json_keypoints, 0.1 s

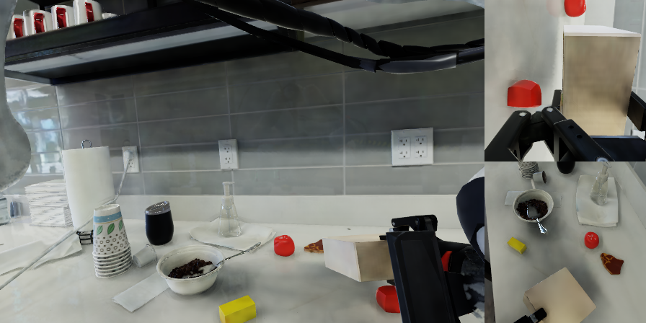R 443 -337 112, 79 52 -32, 29 15 95, 61. Camera -17 -312 333, 88 46 -11, 46 -89 -7
{"arm": {"points": [347.6, -399.5, 150.7, 431.0, -342.9, 74.0, 454.2, -331.0, 150.6]}}

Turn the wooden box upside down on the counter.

{"arm": {"points": [346.3, -362.1, 154.0, 439.3, -307.3, 97.8, 450.1, -301.1, 136.4]}}
